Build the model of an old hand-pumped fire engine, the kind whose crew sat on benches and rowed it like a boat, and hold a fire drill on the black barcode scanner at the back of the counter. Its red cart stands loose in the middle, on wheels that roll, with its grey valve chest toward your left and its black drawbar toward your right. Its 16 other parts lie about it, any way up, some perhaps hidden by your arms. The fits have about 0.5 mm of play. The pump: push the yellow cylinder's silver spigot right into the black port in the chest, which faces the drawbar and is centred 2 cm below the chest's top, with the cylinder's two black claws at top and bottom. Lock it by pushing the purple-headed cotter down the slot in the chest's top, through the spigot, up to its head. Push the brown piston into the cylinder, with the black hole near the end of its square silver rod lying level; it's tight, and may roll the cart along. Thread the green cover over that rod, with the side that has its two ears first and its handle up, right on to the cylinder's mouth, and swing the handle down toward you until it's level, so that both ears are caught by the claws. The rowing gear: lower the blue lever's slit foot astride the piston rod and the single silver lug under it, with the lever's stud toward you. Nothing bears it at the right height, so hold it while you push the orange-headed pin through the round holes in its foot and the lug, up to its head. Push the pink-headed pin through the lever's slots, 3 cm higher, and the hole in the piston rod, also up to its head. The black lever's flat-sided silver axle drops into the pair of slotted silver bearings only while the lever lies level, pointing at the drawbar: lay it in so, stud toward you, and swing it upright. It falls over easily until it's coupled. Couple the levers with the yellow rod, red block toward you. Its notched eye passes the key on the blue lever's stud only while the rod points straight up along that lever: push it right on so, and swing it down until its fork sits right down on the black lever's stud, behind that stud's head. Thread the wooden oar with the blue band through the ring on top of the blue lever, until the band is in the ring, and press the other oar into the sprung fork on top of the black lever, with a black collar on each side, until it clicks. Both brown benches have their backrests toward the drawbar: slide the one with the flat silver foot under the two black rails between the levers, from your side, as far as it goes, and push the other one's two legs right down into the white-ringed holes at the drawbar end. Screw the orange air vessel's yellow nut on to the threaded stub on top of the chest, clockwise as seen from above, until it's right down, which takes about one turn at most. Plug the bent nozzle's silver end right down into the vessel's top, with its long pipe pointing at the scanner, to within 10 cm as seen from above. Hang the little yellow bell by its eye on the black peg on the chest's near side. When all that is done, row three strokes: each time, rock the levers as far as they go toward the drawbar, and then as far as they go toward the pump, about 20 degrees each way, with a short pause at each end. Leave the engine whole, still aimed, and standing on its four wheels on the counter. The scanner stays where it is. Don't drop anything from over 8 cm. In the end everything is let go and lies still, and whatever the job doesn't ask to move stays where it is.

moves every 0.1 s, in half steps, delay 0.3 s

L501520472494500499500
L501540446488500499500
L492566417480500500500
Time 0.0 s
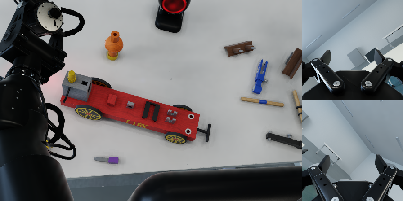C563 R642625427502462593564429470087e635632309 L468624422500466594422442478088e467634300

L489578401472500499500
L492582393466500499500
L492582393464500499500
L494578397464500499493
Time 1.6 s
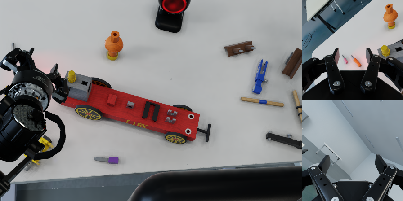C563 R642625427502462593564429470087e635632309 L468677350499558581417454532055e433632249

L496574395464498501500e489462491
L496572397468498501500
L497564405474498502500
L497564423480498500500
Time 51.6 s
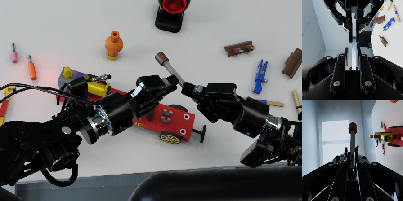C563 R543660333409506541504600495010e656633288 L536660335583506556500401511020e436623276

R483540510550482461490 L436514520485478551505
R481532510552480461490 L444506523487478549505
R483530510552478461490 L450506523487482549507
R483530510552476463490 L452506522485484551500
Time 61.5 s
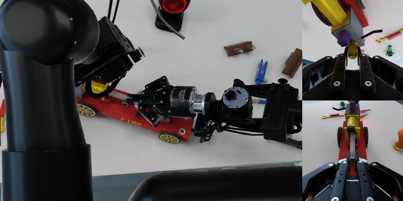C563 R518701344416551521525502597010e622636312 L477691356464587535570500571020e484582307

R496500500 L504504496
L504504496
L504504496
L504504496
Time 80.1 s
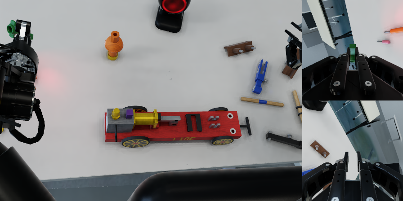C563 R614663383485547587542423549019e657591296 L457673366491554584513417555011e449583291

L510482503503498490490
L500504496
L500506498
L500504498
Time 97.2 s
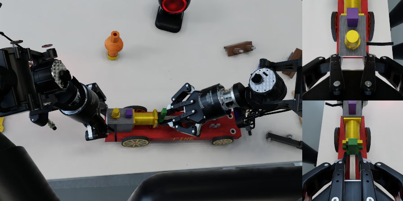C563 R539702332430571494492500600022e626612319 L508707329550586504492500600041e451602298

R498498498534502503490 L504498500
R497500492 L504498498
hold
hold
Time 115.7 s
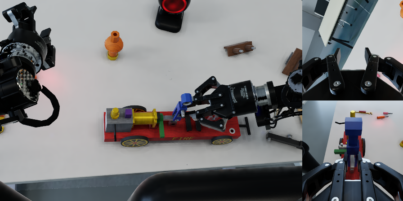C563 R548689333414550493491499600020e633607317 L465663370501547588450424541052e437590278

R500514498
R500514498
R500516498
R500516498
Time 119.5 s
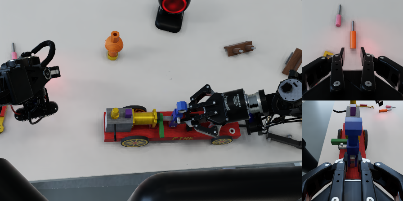C563 R548699333414550493491499600020e630615317 L456711361485586549405500470035e443614290

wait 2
L501514508
L498528516
L497534514
L497532512
L497526510
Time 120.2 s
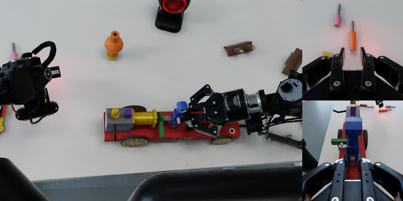C563 R548699333414550493491499600020e630615317 L455714362485586549405501470035e444615291

L499518506
L500510500498502502465
L500504498498502502465
L500502500500500500478
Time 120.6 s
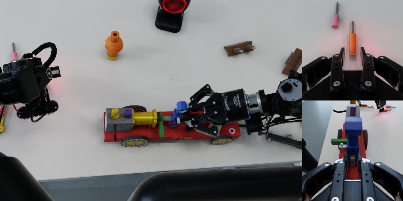C563 R548699333414550493491499600020e630615317 L455719365485586549405500470035e448620293

L500500500500500500486
L500500500500500500486
L500500500500500500486
L500490500
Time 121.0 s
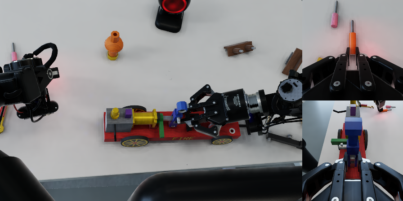C563 R548699333414550493491499600020e630615317 L455720365485586548404500470014e448620293

L500480500
L500462502
L497448506
L497464508
L497484506
L500494502
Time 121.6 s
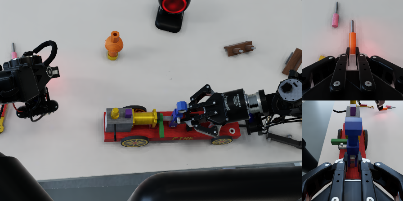C563 R548699333414550493491499600020e630615317 L455716364485587548404499471014e447618293

L500494502
L498494504
L498494504
L498496504
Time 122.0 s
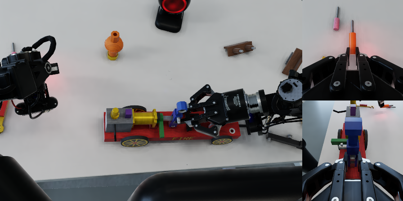C563 R548699333414550493491499600020e630615317 L455714364485587548404500471014e446616292

hold
hold
hold
L504474502502502500490
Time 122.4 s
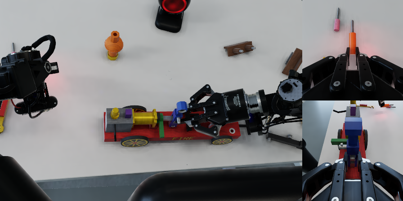C563 R548699333414550493491499600020e630615317 L455713364485586548404500471014e446615292

L506448503504502500490
L511422509516508502490
L517408512528516503490
L517404512534518503490
L515406509534518503490
L515408507536520503490
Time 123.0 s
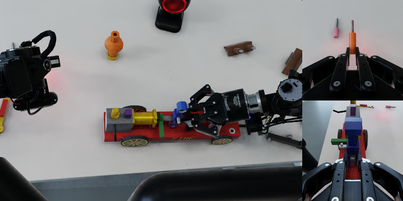C563 R548699333414550493491499600020e630615317 L457701366487582556403501475014e442609289

L517410508538520504490
L516416506532516505490
L516418504528512505490
L514428505522508504490
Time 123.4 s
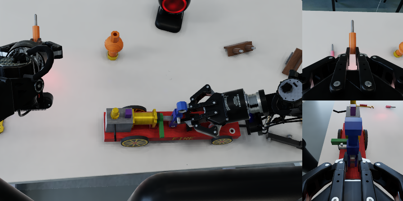C563 R548699333414550493491499600020e630615317 L461682369494564577401503490014e436603280

L512440505516506504490
L508464505508504501490
L502486502
hold
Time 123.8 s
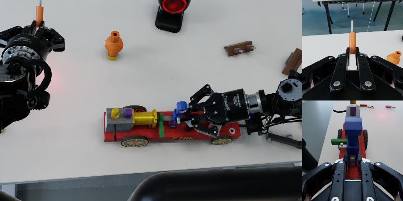C563 R548699333414550493491499600020e630615317 L464666370499549587400500499014e433599275

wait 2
Le511476513
Le521452528
L507488507e531444537
L507486509e538442540
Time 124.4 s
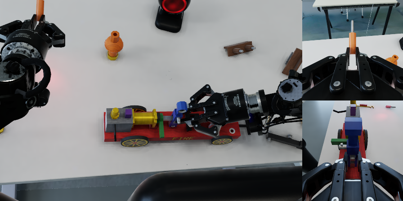C563 R548699333414550493491499600020e630615317 L464664370500547588400500499014e433597274

L503484508e544442540
L503474512508500499490e552440543
L497472514508498501490e560438544
L489480509506498503490
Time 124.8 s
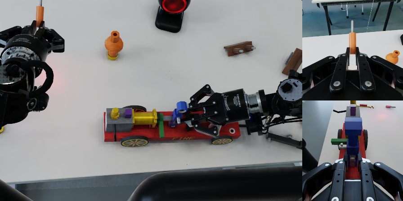C563 R548699333414550493491499600020e630615317 L465666369500550587400500500014e438589280

L483484506504498504490
L484490502e530470519
L488494501e526476519
L492494501
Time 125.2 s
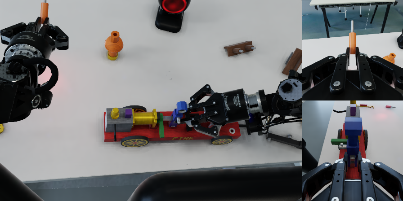C563 R548699333414550493491499600020e630615317 L467664370502548588400501501014e443583284

L492498499
L492502497
L496500500
hold
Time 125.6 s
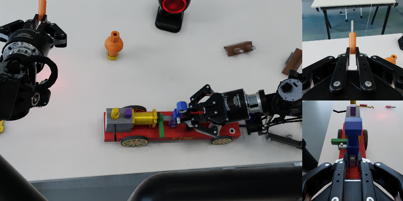C563 R548699333414550493491499600020e630615317 L466663370501547588400500501014e446581286

hold
hold
hold
hold
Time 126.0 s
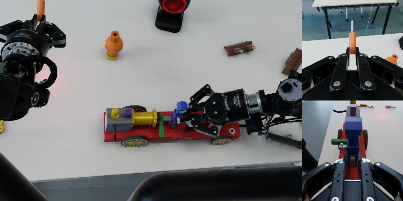C563 R548699333414550493491499600020e630615317 L465663370500547588400500500014e446580286

L500530482494498499490
L501558466488498499490
L503588446476498500490
L502598438470496499490
L504600438464496499490
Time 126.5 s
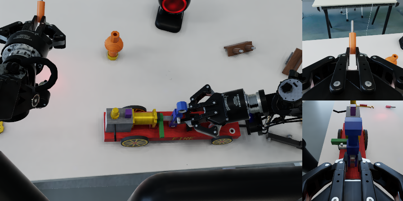C563 R548699333414550493491499600020e630615317 L465665369500548588400500500014e447581287

L504596440464496499490
L505592444466498499490
L506594440464498499490
L506594440466498501490e493548511
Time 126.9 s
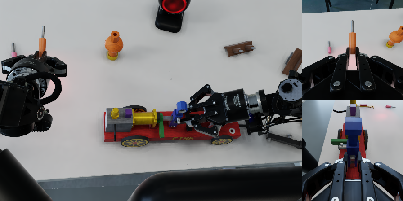C563 R548699333414550493491499600020e630615317 L465684358498566575400500497014e448585290

L506594440470498501490e489558509
L499594448478496500490
L498590460484496500490
L502574476490498499490
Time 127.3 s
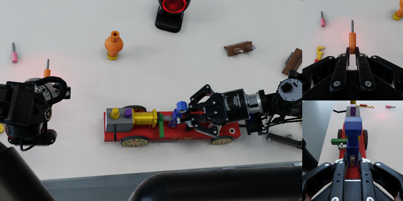C563 R548699333414550493491499600020e630615317 L467701347498581559400500496014e449592294

L503562486e494556497
L501536492e489536491
L495518485
L493506491
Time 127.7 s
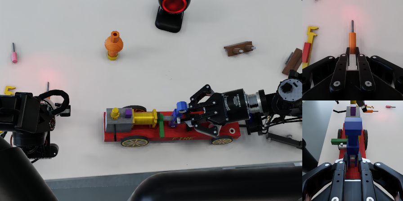C563 R548699333414550493491499600020e630615317 L467716342497586551400500495014e449603297

L495504493
L497504494
L497504494
L498502496
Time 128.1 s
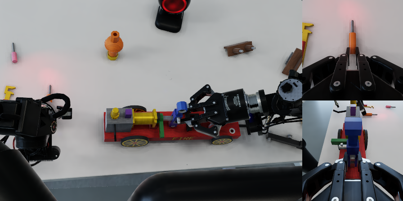C563 R548699333414550493491499600020e630615317 L467719341497586551400500494014e448607296

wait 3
L500500500500502500514
L500500500500502500513
L500500500500500500510
hold
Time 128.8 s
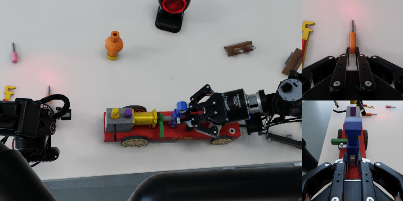C563 R548699333414550493491499600020e630615317 L467720341497586550400500494015e448607296

hold
hold
hold
hold
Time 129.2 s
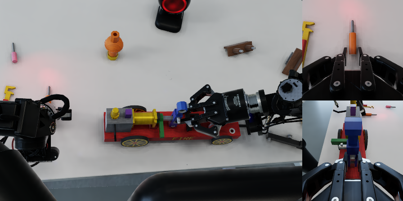C563 R548699333414550493491499600020e630615317 L467720341497586550400500494025e448606295

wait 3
L501478492
L502456482
L498438476502500500509
L499432472502500500509
L499474494502498500506
L498518518
L501524514
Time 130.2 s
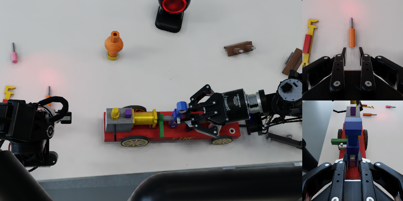C563 R548699333414550493491499600020e630615317 L467712335497587549400500495030e446601293

L502510500
hold
hold
hold
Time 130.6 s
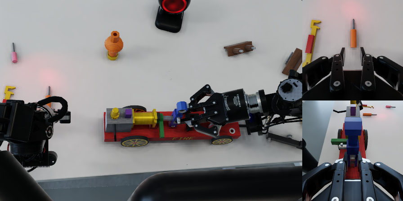C563 R548699333414550493491499600020e630615317 L467712336496587550400499494033e446600293

L503514510
L502526518
L502532516
L501532514500498500500
L501526510
L501520506e496524496
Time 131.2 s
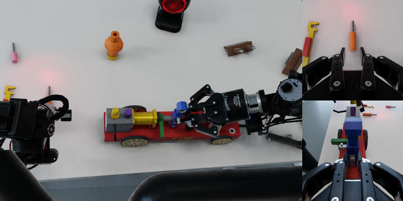C563 R548699333414550493491499600020e630615317 L467715339496586551400500494033e447603294

L502510502500500500466e493516491
L494506495498498500466
L494502497498500500479
L496502500500500500486
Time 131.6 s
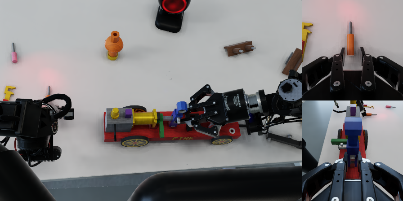C563 R548699333414550493491499600020e630615317 L468720341497586551400500494027e448607295

L496502498500500502486
L498502498500500502486
L498490498
L500480498
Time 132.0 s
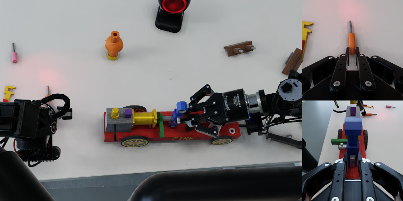C563 R548699333414550493491499600020e630615317 L468720341497586551400500493015e447608295

L500462502
L497450508
L497466508
L497484508
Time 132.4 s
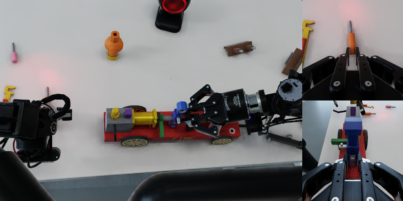C563 R548699333414550493491499600020e630615317 L468718340497587550400500493015e446606294

L500496502
L500496502
L500496502
L498496504
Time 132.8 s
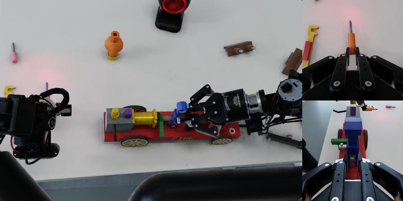C563 R548699333414550493491499600020e630615317 L467713341497586550400500493015e445602293

L498498504
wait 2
L499478506
L499456512504500500490
L499432532514502499490
L498422544520502500490
L495418552526502500490
